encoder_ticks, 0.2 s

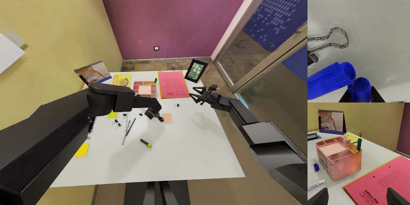R joints -15 33 14 -65 -16 56 -20, 568 -230 199, 57 82 -7, 82 -57 0, 60. L joints 52 -7 -107 61 20 -45 -58, 487 65 13, 20 28 -94, -80 61 1, 18. Torso joints 20. Base. Camera 219 26 661, 50 1 -87, 0 -100 0
1880,2429,2205,1307,1864,2683,1820,60,2641,1965,826,2747,2273,1537,1392,18,20,0,0,2048

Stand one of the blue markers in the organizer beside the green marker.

1880,2429,2205,1307,1864,2683,1820,60,2641,1965,826,2747,2273,1537,1392,8,20,0,0,2048
